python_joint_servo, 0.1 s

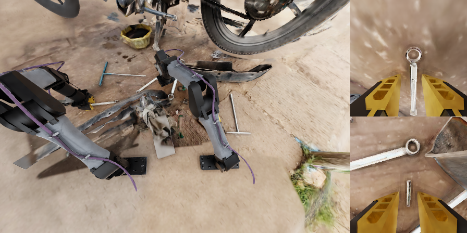R joints 29 152 133 -50 0 1, 515 45 13, 31 17 -93, 46 -89 0, 30. L joints 37 138 106 -61 0 -59, 355 506 13, -4 -3 -100, 99 11 -4, 35. Camera 60 3 589, 33 -3 -94, -4 -100 2
right.servo_j([0.506, 2.653, 2.324, -0.880, 0.006, 0.023])
right.gripper.move(0.030)
left.servo_j([0.647, 2.401, 1.844, -1.059, 0.003, -1.033])
left.gripper.move(0.035)

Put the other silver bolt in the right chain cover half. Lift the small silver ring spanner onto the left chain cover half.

right.gripper.move(0.026)
left.servo_j([0.652, 2.402, 1.840, -1.036, -0.003, -1.035])
left.gripper.move(0.031)
